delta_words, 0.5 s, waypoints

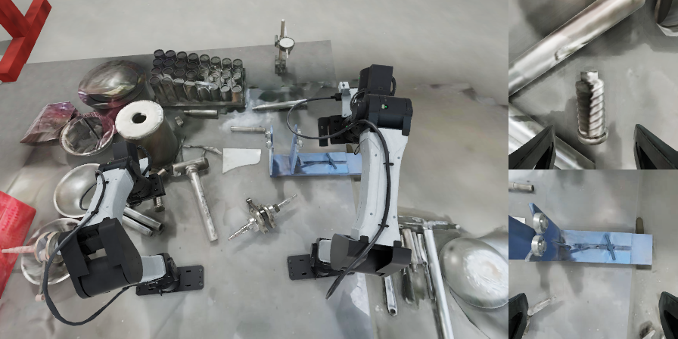R 212 571 411, -2 88 47, 100 -1 6, 98. L -349 797 344, -5 98 18, 95 -1 31, 61. Camera 873, -2 88 48, 100 2 0

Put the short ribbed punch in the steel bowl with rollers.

R right 0 L left 2 down 60 away 1 tipnear 1 ccw 2 close 1
